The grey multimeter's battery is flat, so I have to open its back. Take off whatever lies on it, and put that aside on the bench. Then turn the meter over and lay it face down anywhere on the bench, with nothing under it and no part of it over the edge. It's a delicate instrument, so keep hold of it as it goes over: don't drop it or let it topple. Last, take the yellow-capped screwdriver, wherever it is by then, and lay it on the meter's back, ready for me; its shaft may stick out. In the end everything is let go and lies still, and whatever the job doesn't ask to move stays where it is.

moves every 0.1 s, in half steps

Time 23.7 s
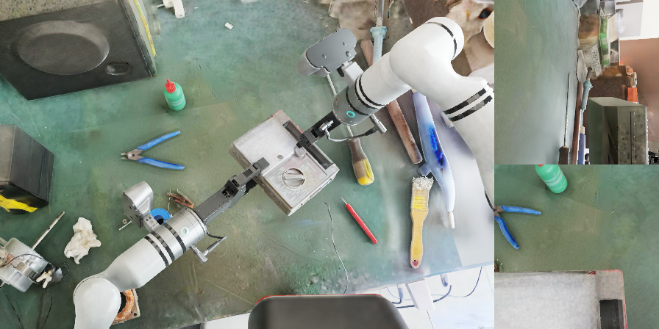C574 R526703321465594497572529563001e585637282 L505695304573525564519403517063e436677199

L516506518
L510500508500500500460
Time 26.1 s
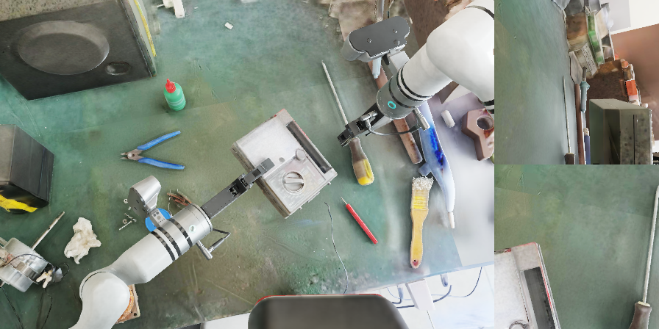C574 R550698320485599499590514542049e593632281 L507695306572526564534406499041e429675203

R588582472499532469505 L499500496560520552490
R561576473499524477500 L501500496560522554490
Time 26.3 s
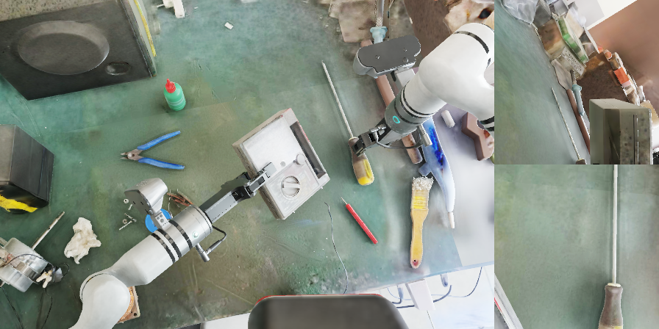C574 R559706317495600500595505531051e596635279 L507695305572526564551418475041e427674204

R540566478499516485500 L501500496562522555490
R519536490500508492500 L498498498564522555490e487494501
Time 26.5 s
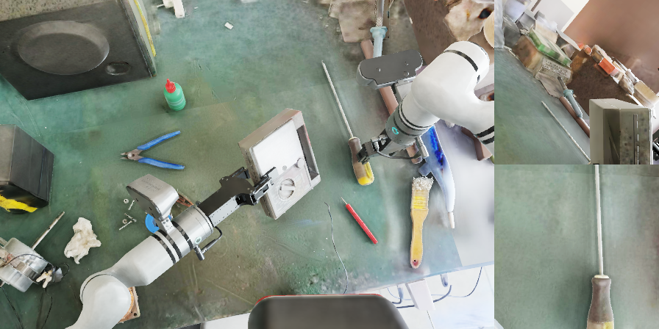C574 R562712316499600500596501526051e597638278 L508695305572525564564440452041e425673204

R505514495 L499502496562522555490e490494500
L499502496562522555490
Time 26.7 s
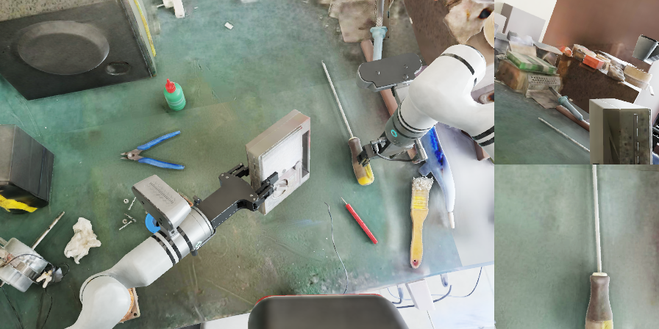C574 R562713315500600500597500526051e597639278 L508695304573526564569468435041e424673205

L499500494562520555490
L499500496564520555490
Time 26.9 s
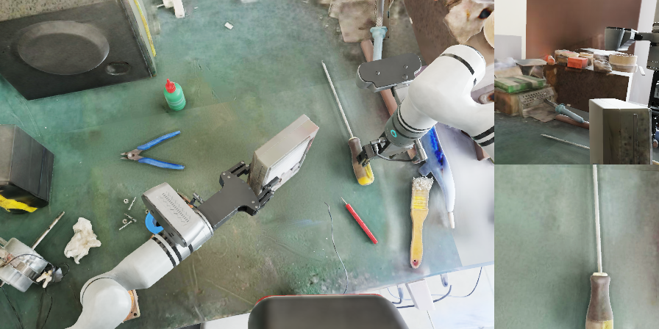C574 R562713315500600500597500526051e597639278 L508695304572525564566499425041e422671205

L501502496563522557490
L498508498561522557490
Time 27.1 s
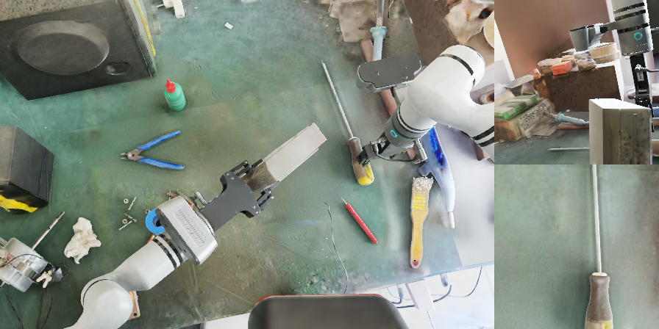C574 R562713315500600500597500526051e597639278 L508695303572526564560523423041e420670206

L498510498563522557490
L497524497562522555490
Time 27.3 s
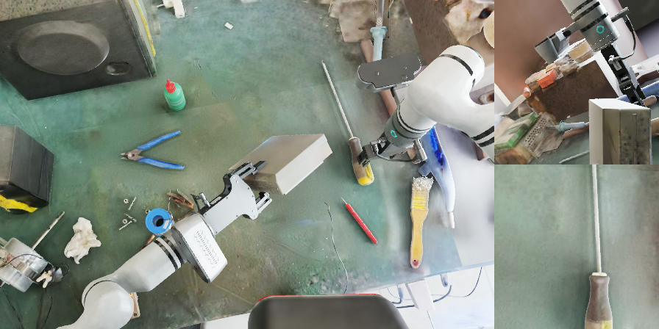C574 R562713315500600500597500526051e597639278 L509697302573525564540560431041e416668209

L497532497563522557490
L496544499562520555490e554532461
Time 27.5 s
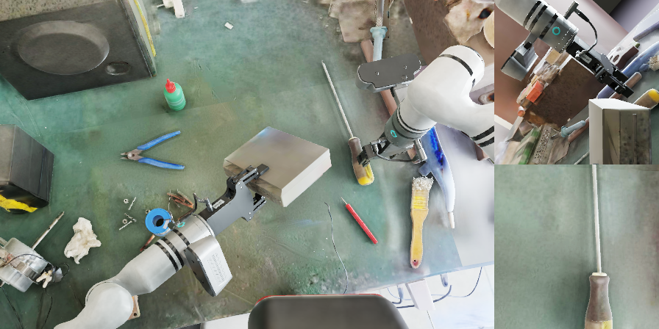C574 R562713315500600500597500526051e597639278 L508700302572527564518582445041e417668209

L498550498562520553490e592552436
L503556495556518545490e597548444
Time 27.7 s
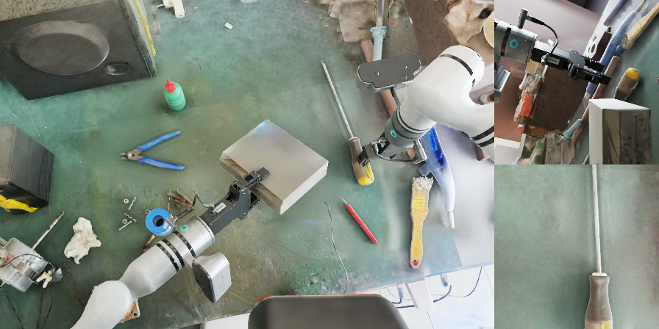C574 R562713315500600500597500526051e597639278 L508704302572527564502591460041e422672205

L506556493547518539490e583536467
L505544497524508520490
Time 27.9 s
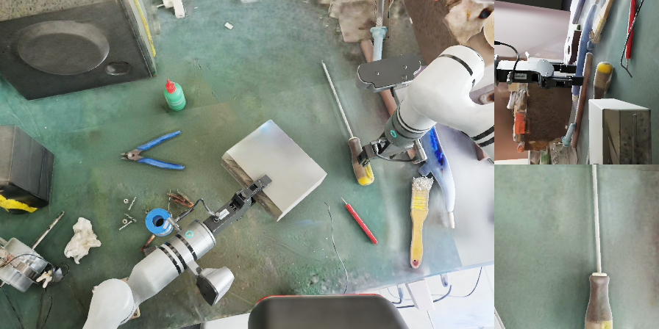C574 R562713315500600500597500526051e597639278 L508712302572526564483596480041e432676201

L504536499510504508490
L505526497
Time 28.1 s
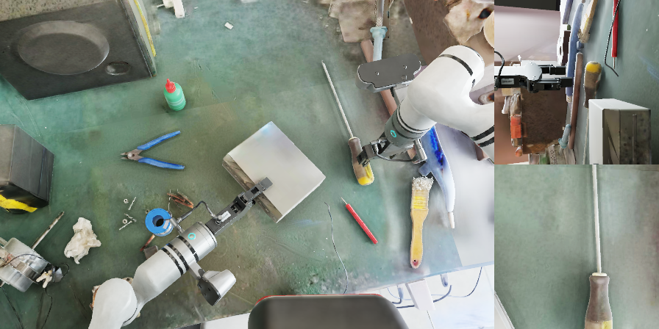C574 R562713315500600500597500526051e597639278 L508715302572526564480596483041e435677200

L502518498
L504512499
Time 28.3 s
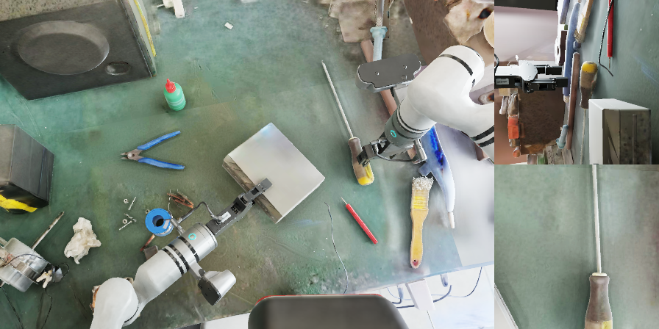C574 R562713315500600500597500526051e597639278 L508717302572526564480596483041e437678201

L502510498
L502504498e491498504
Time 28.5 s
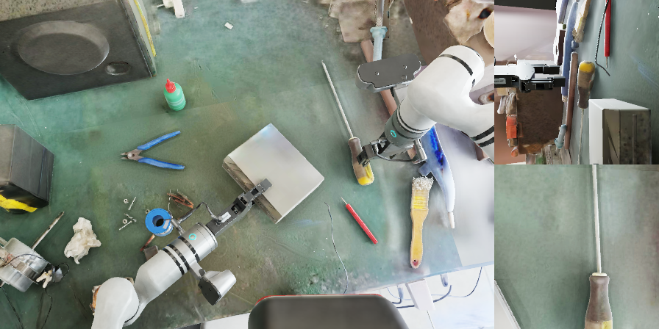C574 R562713315500600500597500526051e597639278 L508718302572526564480597483041e437678201

Le489498504
L501502496
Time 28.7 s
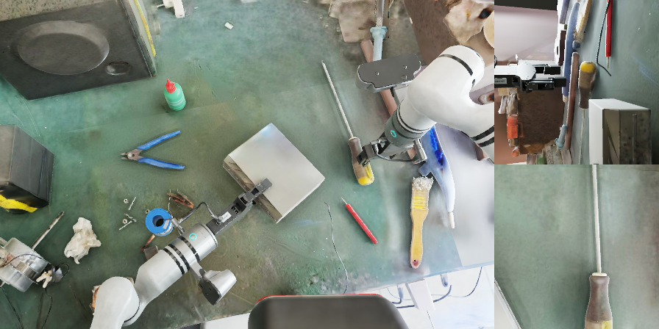C574 R562713315500600500597500526051e597639278 L508718302572526564480597483041e436678201

hold
hold
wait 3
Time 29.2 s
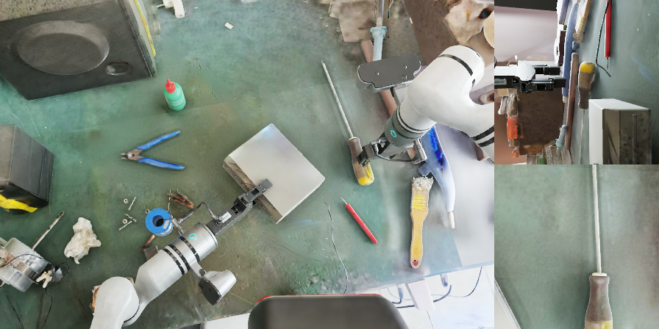C574 R562713315500600500597500526051e597639278 L508718302572526564480597483041e436678201

hold
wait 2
L500500500497500503514
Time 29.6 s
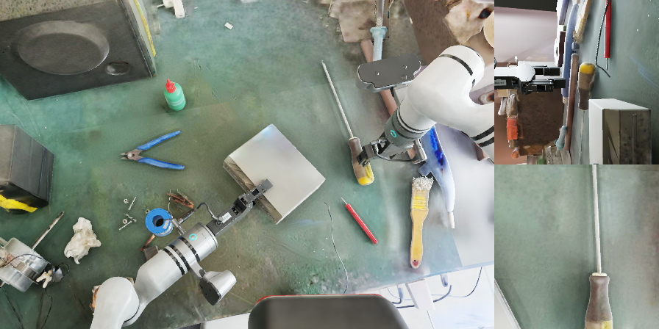C574 R562713315500600500597500526051e597639278 L508718302572526564480597483041e436678201

L500500500494500507510
L500498502493500511517
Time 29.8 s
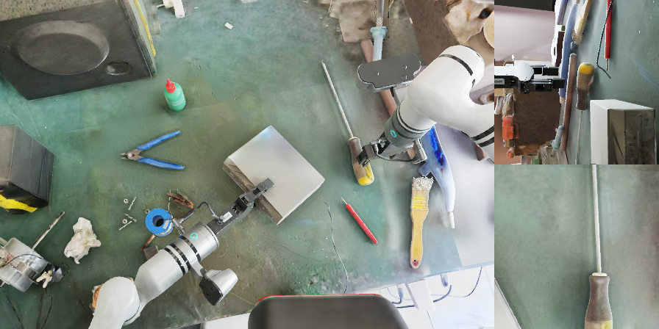C574 R562713315500600500597500526051e597639278 L509718301571530563479595479051e432676203

L496504501491500514509
L494502499492502519511
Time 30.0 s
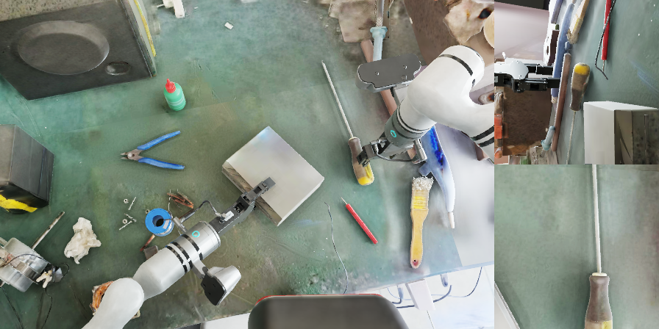C574 R562713315500600500597500526051e597639278 L509718301570536562476593473059e426674206

L490500500494502519506e470488524
L488498499500504518500e503502495
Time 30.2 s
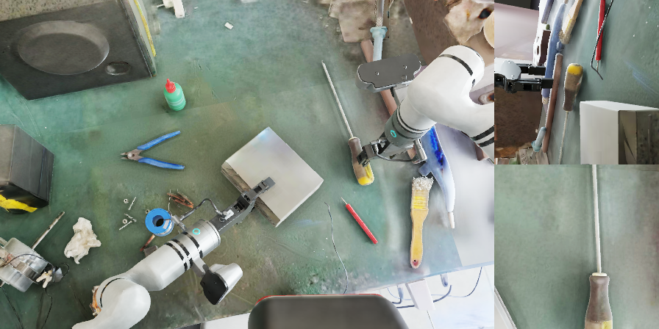C574 R562713315500600500597500526051e597639278 L508718301568542560470591471063e423673208

L487502495499502514500
L484502488497500505500
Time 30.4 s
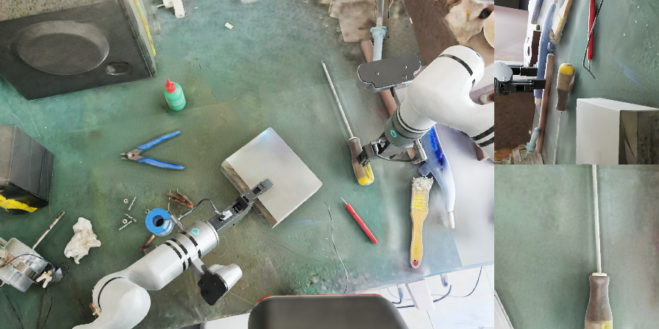C574 R562713315500600500597500526051e597639278 L507718300567545559466589470063e424673206

L482500488
L479502485
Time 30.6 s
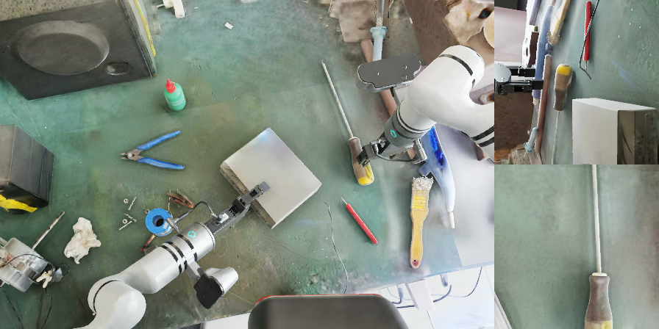C574 R562713315500600500597500526051e597639278 L505718299567545559466589470063e423672206

L479500485
L475498484
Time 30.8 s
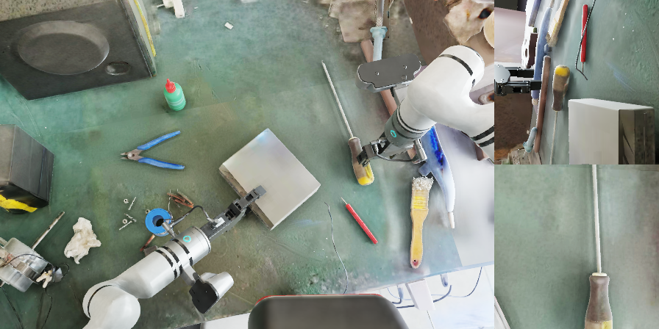C574 R562713315500600500597500526051e597639278 L503718296567545559466589470063e420670204

L473494482
L470482477
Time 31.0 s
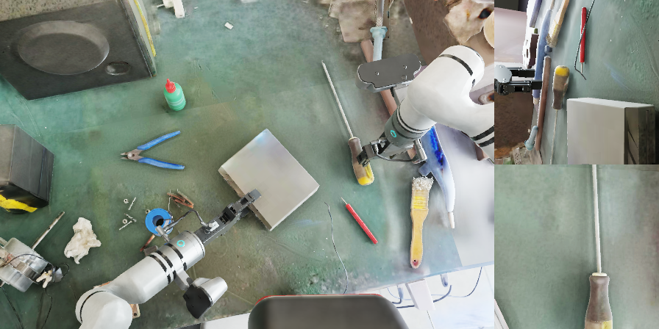C574 R562713315500600500597500526051e597639278 L501717294567545559466589470063e417667203

L467470474
L470466479
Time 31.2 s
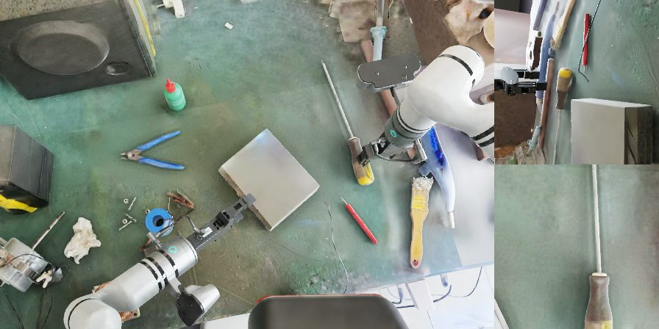C574 R562713315500600500597500526051e597639278 L498713291567545559467589470063e414663200

L473466484
L484480490
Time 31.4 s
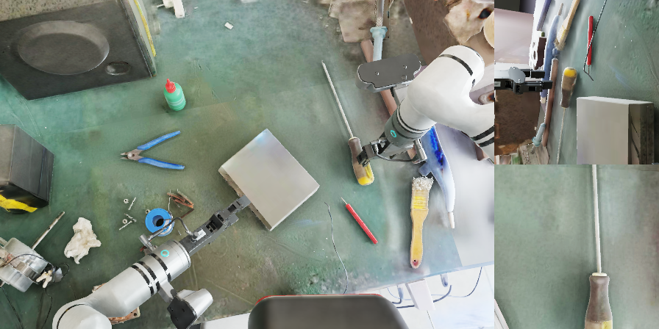C574 R562713315500600500597500526051e597639278 L496710290567545559466589470063e412660199

L492498498
L496502501
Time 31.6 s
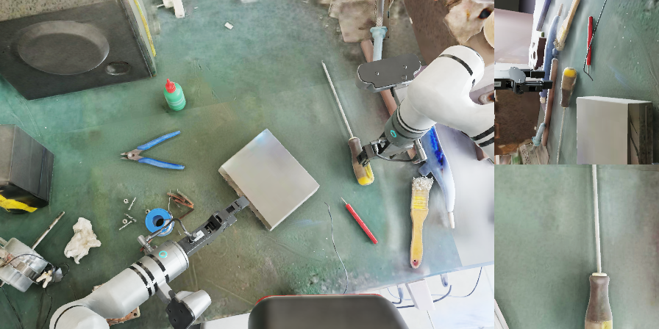C574 R562713315500600500597500526051e597639278 L495709290567545559466589470063e412660198

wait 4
R491504512
R482508527500502500500
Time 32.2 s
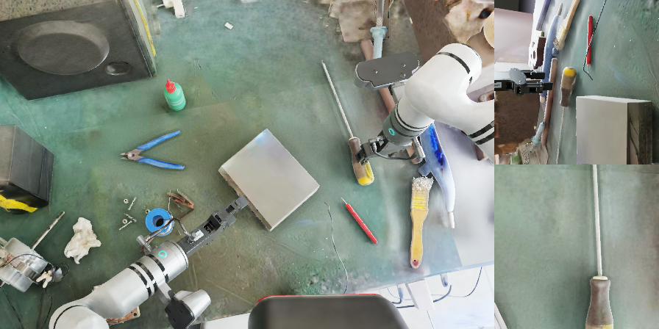C574 R562713316501600500597500526051e596639278 L495709290567545559466589470063e412660198

R471516537500504500500
R466522542500506500500
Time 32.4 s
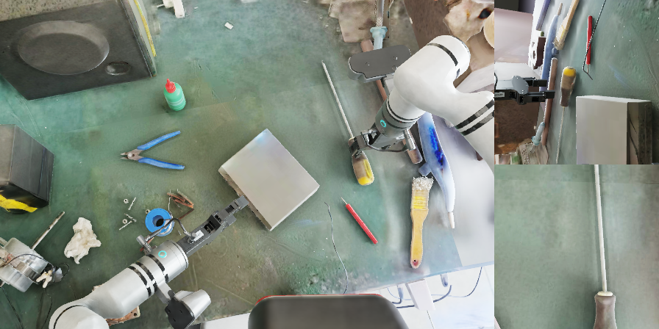C574 R558716321501600500597499524051e590638281 L495710290567545559466589470063e412660198

R470530532
R479538522
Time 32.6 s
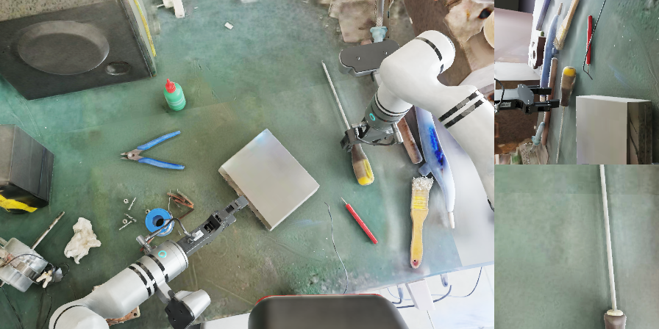C574 R556718324500600500597500523051e586638282 L495710290567545559466589470063e412660198

R490540508
R496538501
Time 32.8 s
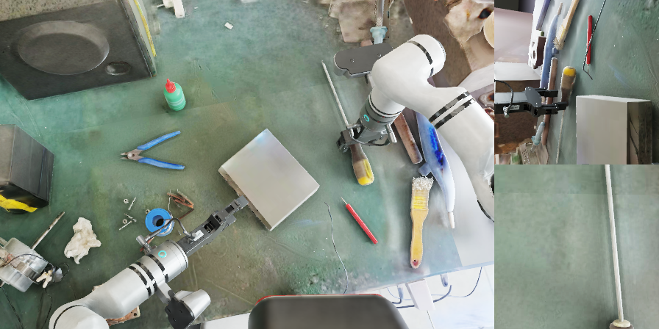C574 R555723325501600500597499523051e583640282 L495709290567545559466589470063e412660198

R500530498
R502522498
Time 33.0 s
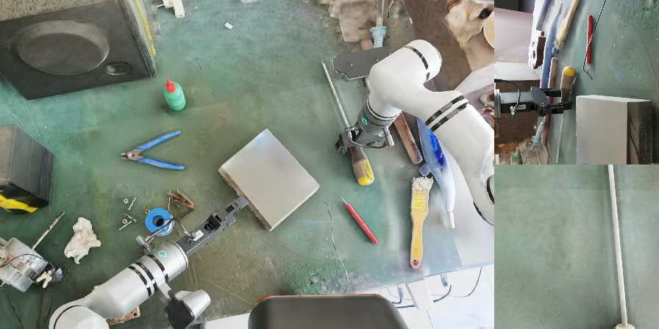C574 R555725325501600500597500523051e583641282 L495709290567545559466589470063e412660198

R500510500500502502460
R500504498500502500460
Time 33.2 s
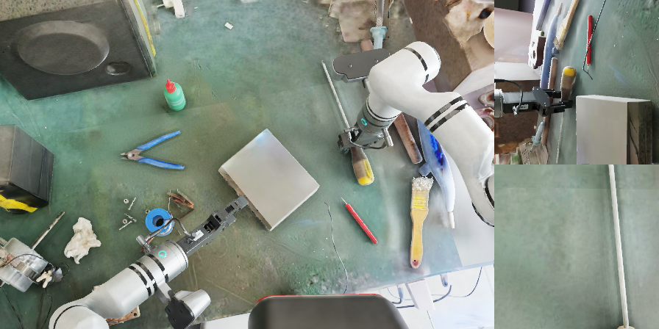C574 R555726325500600500597500522031e583642281 L495709290567545559466589470063e412660198

R502502498500500500462
R502500498500500500479
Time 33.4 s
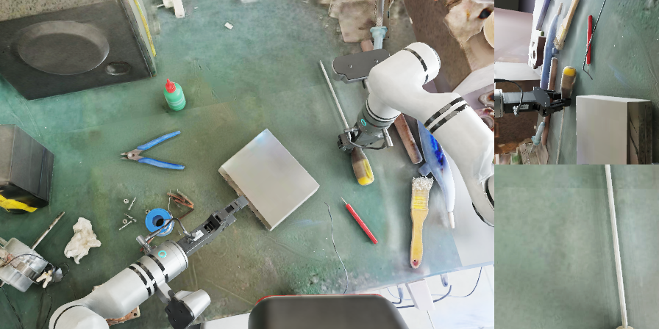C574 R554726325500600500597500523023e583642281 L495709290567545559466589470063e412660198

R502500498500500500479
R502500498500500500479
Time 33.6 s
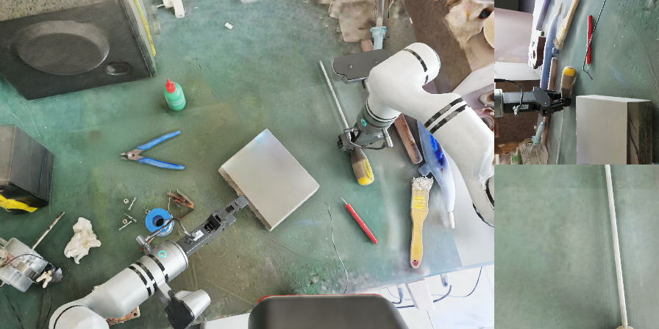C574 R554726325500600500597500523023e583642281 L495709290567545559466589470063e412660198

hold
hold
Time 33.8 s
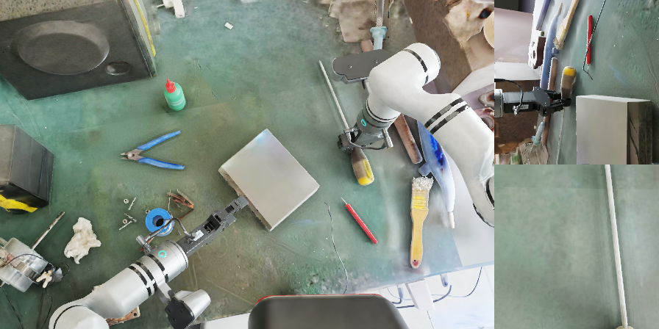C574 R554726325500600500597500523023e583642281 L495709290567545559466589470063e412660198

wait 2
R500484500
R496468499500502500490
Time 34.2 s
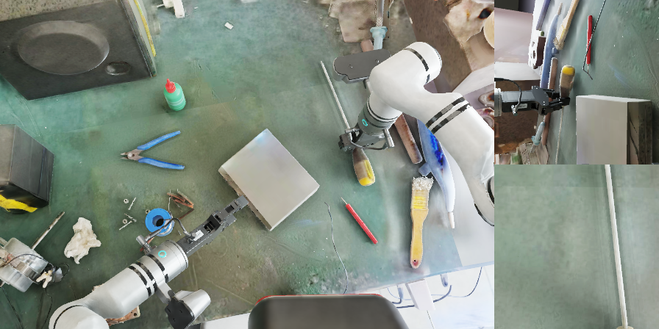C574 R555725325501600500598500522023e583641282 L495709290567545559466589470063e412660198

R477442495500506500490
R463426490500508500490
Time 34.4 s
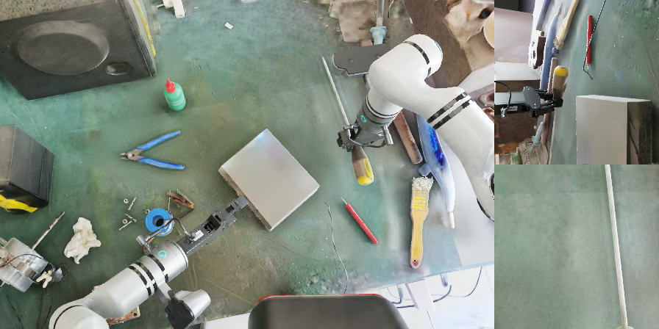C574 R553720324501600500598499519023e583640282 L495709290567545559466589470063e412660198

R438428484502512502490
R423438479502516500490
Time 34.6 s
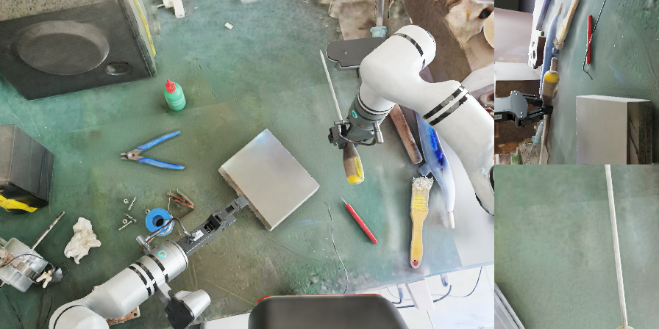C574 R546711322500600500599500512023e580636284 L495709290567545559466589470063e412660198

R404462470500518500490
R393482466500522500490
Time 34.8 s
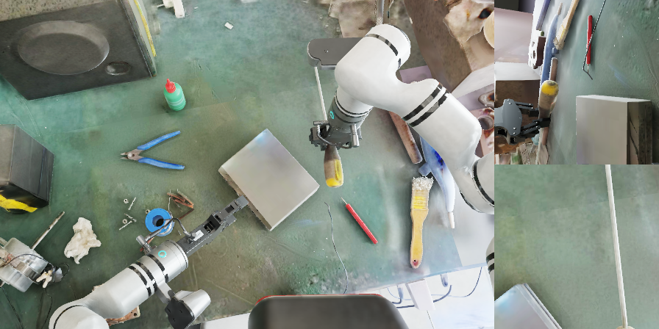C574 R536708319500600500600500503023e574634284 L495709290567545559466589470063e412660198

R389496463500520500490
R389500463500518500490
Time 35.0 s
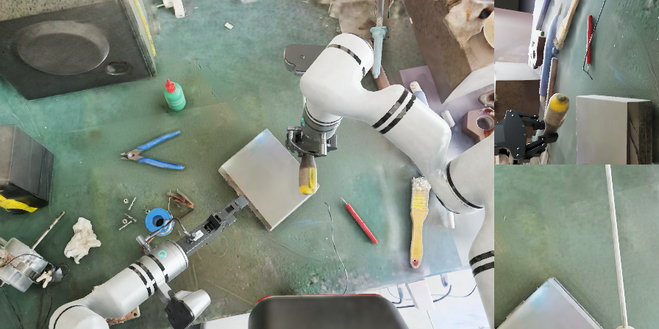C574 R525708316501600500600499494023e566634284 L495709290567545559466589470063e412660198

R408512469500512502490
R428522476500506502490
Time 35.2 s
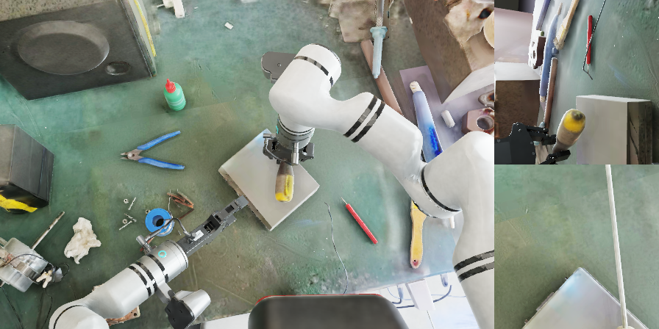C574 R516709313500600500599500490023e559634283 L495709290567545559466589470063e412660198

R462528487
R481530494
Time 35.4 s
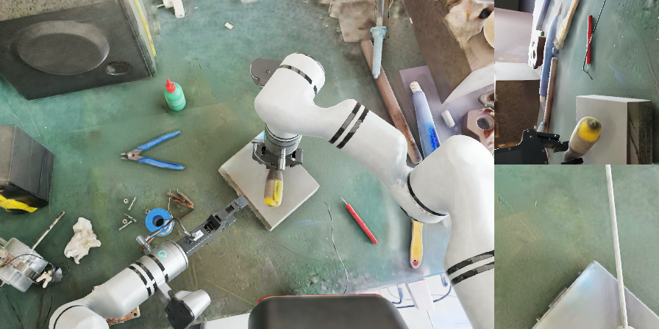C574 R513712312500600500599500489023e556635282 L495709290567545559466589470063e412660198

R496524499
R498516498
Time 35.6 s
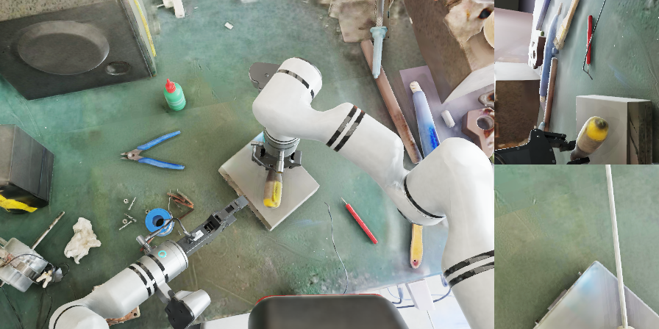C574 R513714312500600500599500489023e555636282 L495709290567545559466589470063e412660198

R498508500
hold
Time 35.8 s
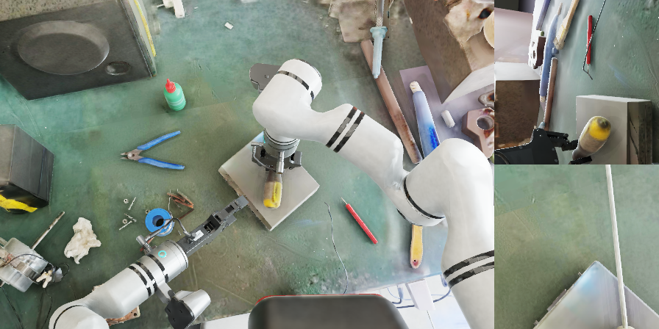C574 R513715312500600500599500489023e555636282 L495709290567545559466589470063e412660198

hold
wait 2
R500502500500502500514
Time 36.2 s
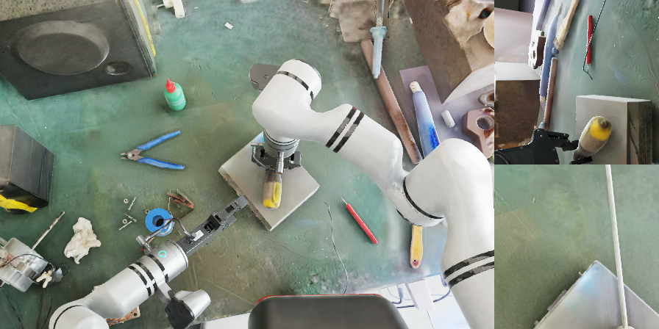C574 R513715312500600500599500489023e555636282 L495709290567545559466589470063e412660198

hold
R500502500500500500528
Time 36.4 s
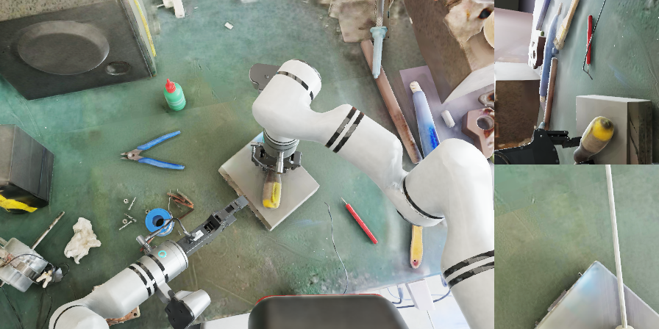C574 R513715312500600500599500488033e555636282 L495709290567545559466589470063e412660198

R500500500500500500519
R500500500500500500510
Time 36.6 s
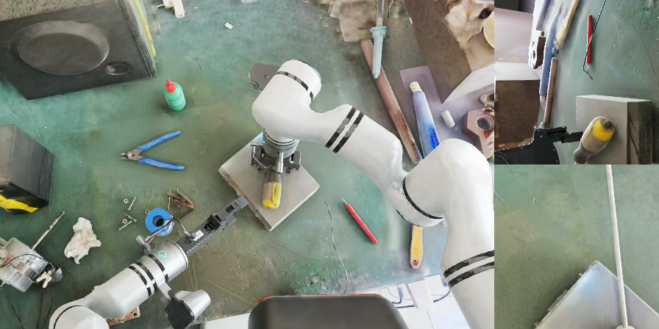C574 R512715312500600500599500488050e555636282 L495709290567545559466589470063e412660198

R500498500
R500478498
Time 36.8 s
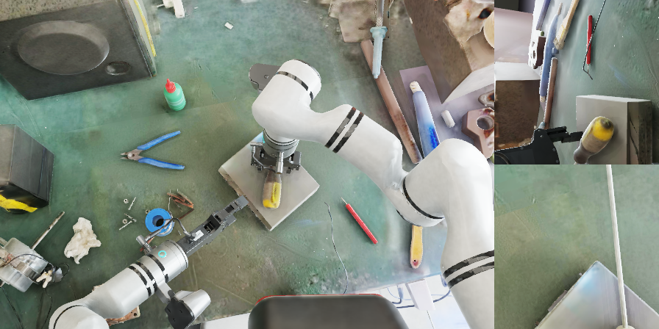C574 R512714311500600500599500488051e555636282 L495709290567545559466589470063e412660198

R500458498
R506430491
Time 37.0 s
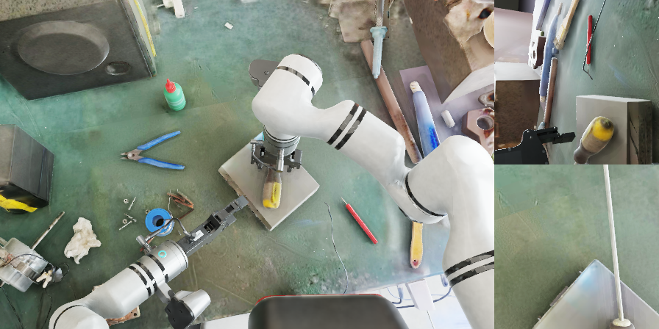C574 R512711311500600500599500488051e555635282 L495709290567545559466589470063e412660198

R514412483
R518418482
